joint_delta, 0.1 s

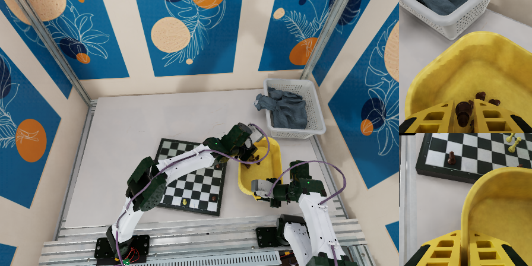R joints -10 45 28 -62 -47 -93, 142 -209 103, 26 70 -67, 96 -15 22, 5. L joints -59 125 105 -20 0 -1, 316 -214 155, 40 -66 -63, -85 -53 1, 13. Camera -138 4 954, 55 -1 -83, -5 -100 -2

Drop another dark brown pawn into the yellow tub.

R500500500500500500495 L492522524525502510487
